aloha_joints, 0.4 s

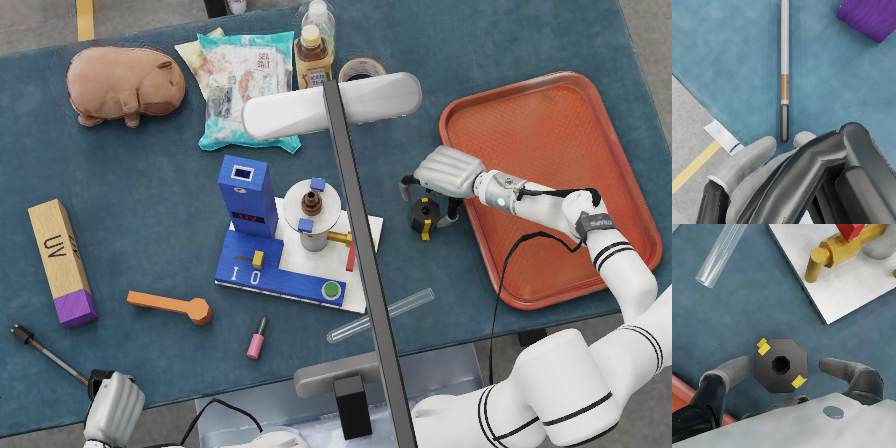R joints 15 -99 68 -65 -49 -33 -81, 388 -212 53, -27 37 -89, 80 60 1, 62, tips 0 85 135, -12 139 153, -14 79 83, -30 81 74, -49 81 77. L joints 1 -85 16 -69 107 84 72, 199 384 39, 37 34 -86, 68 -74 0, 14, tips 2 95 116, 26 112 142, 27 71 84, 38 79 72, 51 86 60. Camera -53 46 1417, 31 -7 -95, -22 -98 0
[0.009, -1.476, 0.274, -1.202, 1.869, 1.472, 1.256, 0.14, 0.002, 0.095, 0.116, 0.026, 0.112, 0.142, 0.027, 0.071, 0.084, 0.038, 0.079, 0.072, 0.051, 0.086, 0.060, 0.267, -1.726, 1.190, -1.141, -0.858, -0.582, -1.416, 0.60, 0.000, 0.085, 0.135, -0.012, 0.139, 0.153, -0.014, 0.079, 0.083, -0.030, 0.081, 0.074, -0.049, 0.081, 0.077]

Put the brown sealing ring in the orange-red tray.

[0.009, -1.476, 0.274, -1.202, 1.869, 1.472, 1.256, 0.19, 0.002, 0.096, 0.115, 0.026, 0.111, 0.142, 0.027, 0.071, 0.084, 0.038, 0.079, 0.072, 0.051, 0.086, 0.060, 0.268, -1.719, 1.187, -1.143, -0.860, -0.577, -1.408, 0.67, 0.000, 0.086, 0.135, -0.012, 0.139, 0.153, -0.014, 0.079, 0.083, -0.030, 0.081, 0.074, -0.049, 0.081, 0.077]
